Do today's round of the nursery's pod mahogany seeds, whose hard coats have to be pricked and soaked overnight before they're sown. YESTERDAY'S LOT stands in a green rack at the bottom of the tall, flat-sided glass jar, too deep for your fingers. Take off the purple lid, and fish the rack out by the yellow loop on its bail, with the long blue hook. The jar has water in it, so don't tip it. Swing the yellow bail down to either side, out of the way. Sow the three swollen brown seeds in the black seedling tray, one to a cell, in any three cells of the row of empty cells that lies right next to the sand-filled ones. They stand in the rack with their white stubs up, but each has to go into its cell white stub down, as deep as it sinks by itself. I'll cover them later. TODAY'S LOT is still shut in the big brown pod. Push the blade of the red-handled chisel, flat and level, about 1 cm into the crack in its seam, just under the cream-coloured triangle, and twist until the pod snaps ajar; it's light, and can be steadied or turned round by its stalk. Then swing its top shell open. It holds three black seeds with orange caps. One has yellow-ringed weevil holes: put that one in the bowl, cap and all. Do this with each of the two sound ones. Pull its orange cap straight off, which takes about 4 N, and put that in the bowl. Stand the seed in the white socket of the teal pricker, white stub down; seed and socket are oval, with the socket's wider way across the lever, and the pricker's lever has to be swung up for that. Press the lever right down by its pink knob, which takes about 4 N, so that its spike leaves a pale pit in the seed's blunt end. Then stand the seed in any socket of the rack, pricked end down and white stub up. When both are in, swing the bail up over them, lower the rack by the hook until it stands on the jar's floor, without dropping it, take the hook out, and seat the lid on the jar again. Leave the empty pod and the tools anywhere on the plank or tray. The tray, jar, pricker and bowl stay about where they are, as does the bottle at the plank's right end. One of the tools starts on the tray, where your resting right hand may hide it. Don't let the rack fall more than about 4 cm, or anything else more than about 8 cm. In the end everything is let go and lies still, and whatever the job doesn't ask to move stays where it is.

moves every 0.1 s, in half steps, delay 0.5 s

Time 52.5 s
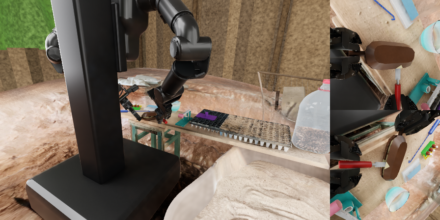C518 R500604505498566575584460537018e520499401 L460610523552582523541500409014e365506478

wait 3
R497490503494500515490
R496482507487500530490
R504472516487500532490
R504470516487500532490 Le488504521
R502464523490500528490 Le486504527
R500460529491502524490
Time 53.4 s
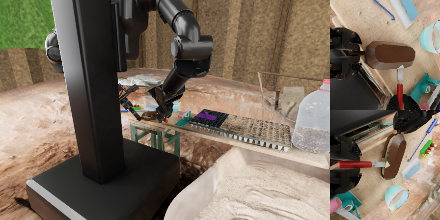C518 R500604505496567574585463538018e522498401 L460610523552582523541500409014e365506479

R494456542497502512490
R489456551
R479462558
R475470559 Le489504524
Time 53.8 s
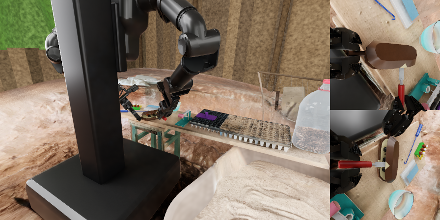C518 R498599506479573566591490540018e527495401 L460610522553582523541499409014e364506480

R474484561 Le489504524
R473492563
R476500555
R480506546
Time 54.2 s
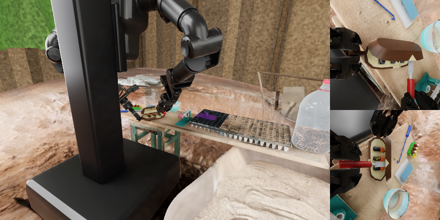C518 R496591514475573563592498539018e528498404 L460610522553582523541499409014e364507482

R488504528
R496500513
R509492482 L501500498500502500518
R521486456 L501500498500500500518
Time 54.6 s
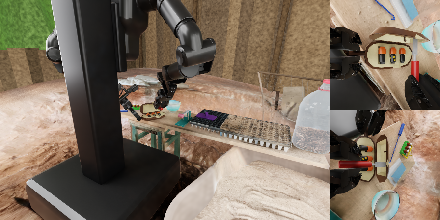C518 R491590525475573563592498539018e525504410 L460610522553582523540500409014e363507484

R524474445 L501500498500500500515
R520470452 L500500500500500500507e494502513
R512474472 Le494502515
R508488488 L498484501
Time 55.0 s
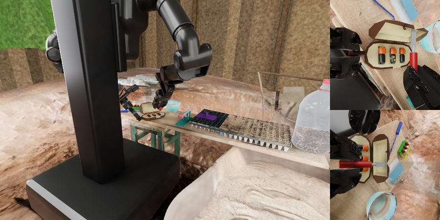C518 R491590527474572564592498540018e525505411 L460610523552582523540500408015e362507484

R502496499 L496472499
L494472498
L494486500
L494488500
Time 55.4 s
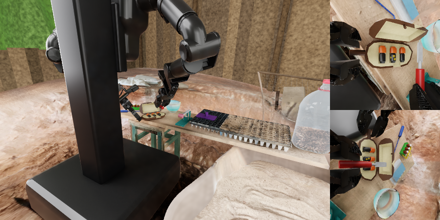C518 R495586517474573564592498540018e529498405 L460610522552582523540500408029e361507485

L494486498
L494484498
L494486498
L494488500
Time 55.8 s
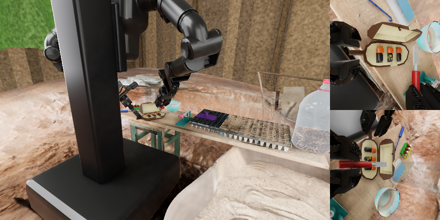C518 R495585517474573564592498540018e529497404 L460605522553582523540499408030e360505485

L494486500
L496490501
hold
hold
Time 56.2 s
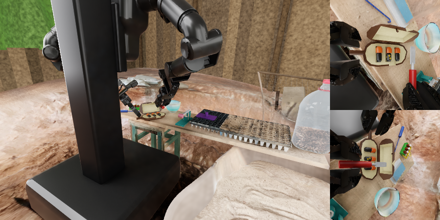C518 R495585517474572564592498540018e529497404 L459602522553582523540499408030e358504484

hold
hold
hold
hold
